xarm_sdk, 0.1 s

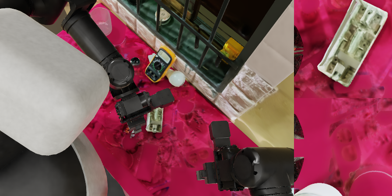R 297 -275 78, 1 0 -100, 76 -65 0, 29. L 244 19 20, 0 0 -100, -35 -94 0, 8. Camera 119 -177 939, 24 25 -94, 73 -69 0
right.set_servo_cartesian([297.5, -275.2, 78.3, 179.9, -0.3, 49.6])
right.set_gripper_position(264)
left.set_servo_cartesian([244.2, 18.7, 19.7, 179.7, 0.1, -20.5])
left.set_gripper_position(76)

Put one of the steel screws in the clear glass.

right.set_servo_cartesian([297.3, -275.0, 78.2, 179.9, -0.3, 49.6])
right.set_gripper_position(254)
left.set_servo_cartesian([245.7, 18.8, 16.7, 179.8, 0.1, -20.5])
left.set_gripper_position(73)
